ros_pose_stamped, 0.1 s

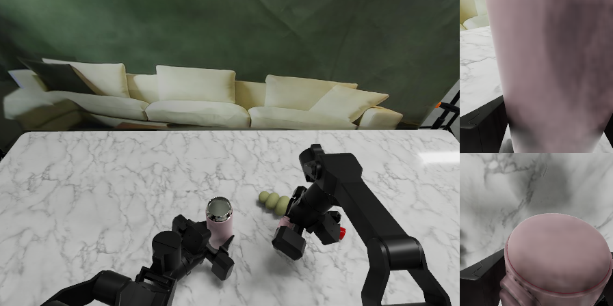R 383 -136 100, -6 37 -93, -87 44 23, 60. L 420 11 46, 72 -64 -26, -66 -75 -1, 61. Camera 83 -12 707, 68 0 -73, 0 -100 0
right_pose: {position: {x: 0.3826, y: -0.1363, z: 0.1001}, orientation: {x: -0.499, y: 0.846, z: 0.175, w: 0.070}}
right_gripper: {position: 0.0602}
left_pose: {position: {x: 0.4205, y: 0.0114, z: 0.0465}, orientation: {x: 0.741, y: -0.284, z: 0.569, w: 0.214}}
left_gripper: {position: 0.0610}

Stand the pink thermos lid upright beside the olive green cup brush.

right_pose: {position: {x: 0.3837, y: -0.1361, z: 0.0995}, orientation: {x: -0.501, y: 0.845, z: 0.173, w: 0.070}}
right_gripper: {position: 0.0457}
left_pose: {position: {x: 0.4204, y: 0.0113, z: 0.0465}, orientation: {x: 0.741, y: -0.284, z: 0.569, w: 0.214}}
left_gripper: {position: 0.0463}
